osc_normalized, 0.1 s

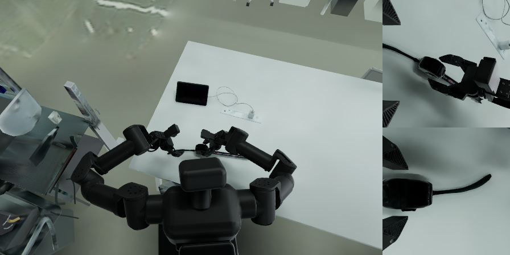R 436 -60 50, 9 49 -87, 98 -18 0, 73. L 398 77 199, 22 -58 -78, -94 -34 -2, 108. Camera -154 34 1383, 49 -1 -87, -4 -100 0

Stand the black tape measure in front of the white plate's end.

[-0.001, -0.001, -0.003, 0.000, 0.000, 0.000, -0.36, 0.000, 0.000, 0.000, 0.000, 0.000, 0.000, -1.00]
